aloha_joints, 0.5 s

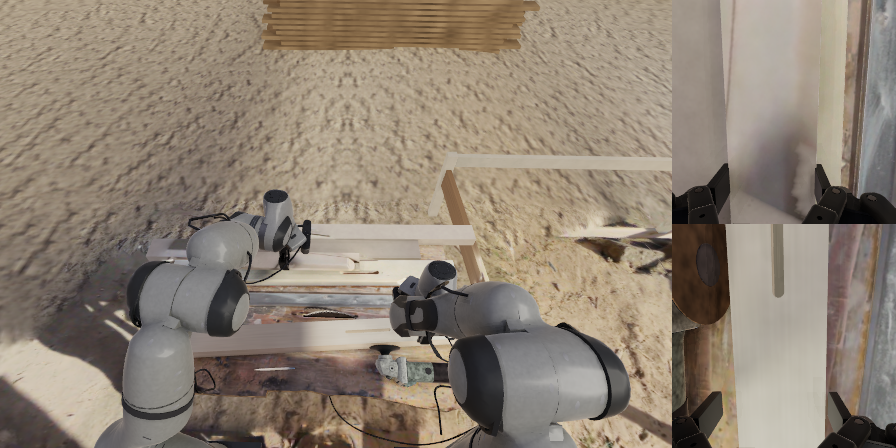R joints 32 1 -30 -156 0 156 -93, 400 -291 66, 0 0 -100, 100 7 0, 88. L joints -15 33 3 -103 -2 137 76, 641 158 73, 0 0 -100, -100 -2 0, 70. Camera -53 -33 1150, 63 1 -78, 3 -100 1
[-0.269, 0.577, 0.050, -1.801, -0.029, 2.388, 1.333, 0.79, 0.551, 0.016, -0.519, -2.717, 0.003, 2.718, -1.629, 1.00]

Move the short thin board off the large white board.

[-0.279, 0.526, 0.048, -1.900, -0.024, 2.435, 1.318, 0.33, 0.551, 0.016, -0.519, -2.717, 0.003, 2.718, -1.629, 1.00]
